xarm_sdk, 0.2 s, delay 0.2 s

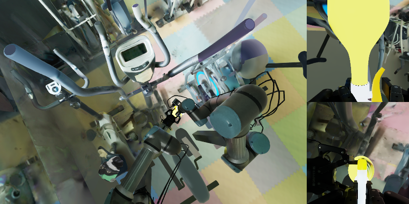R 382 -196 844, 1 0 -100, 32 -95 0, 16. L 391 -195 800, 31 -95 -1, 95 31 1, 57. Camera 357 71 2074, 16 -10 -98, -52 -85 0
right.set_servo_cartesian([381.8, -196.1, 844.5, 179.9, -0.4, 18.8])
right.set_gripper_position(156)
left.set_servo_cartesian([391.4, -195.1, 799.8, 148.7, 89.3, 76.7])
left.set_gripper_position(555)

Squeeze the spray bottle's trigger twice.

right.set_servo_cartesian([381.6, -196.0, 844.4, 180.0, -0.4, 18.8])
right.set_gripper_position(1)
left.set_servo_cartesian([391.0, -196.0, 800.5, 89.3, 89.4, 17.4])
left.set_gripper_position(463)
